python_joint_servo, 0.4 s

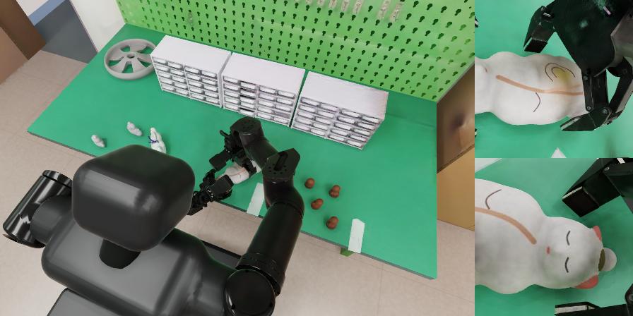R joints 110 -176 -74 -46 10 -16 73, 480 -33 25, -9 -15 -98, 46 87 -17, 107. L joints -4 23 -52 -117 19 58 39, 401 21 36, 81 -12 -58, -43 -79 -44, 87. Camera -16 -218 1040, 46 20 -87, 39 -92 0
right.servo_j([1.923, -3.075, -1.294, -0.807, 0.169, -0.272, 1.268])
right.gripper.move(0.107)
left.servo_j([-0.068, 0.396, -0.907, -2.038, 0.323, 1.010, 0.684])
left.gripper.move(0.087)

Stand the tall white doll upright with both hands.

right.servo_j([1.924, -3.079, -1.292, -0.803, 0.176, -0.272, 1.266])
right.gripper.move(0.056)
left.servo_j([-0.069, 0.392, -0.907, -2.032, 0.322, 1.005, 0.684])
left.gripper.move(0.019)
